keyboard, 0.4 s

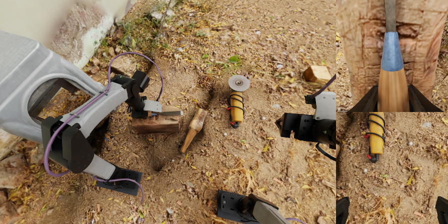R 363 430 141, 10 88 47, 99 -2 -17, 90. L -166 614 275, 6 100 -3, 4 -3 -100, 29. Camera 781, -7 90 42, 100 8 0

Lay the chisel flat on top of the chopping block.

L> f13 s3 x29
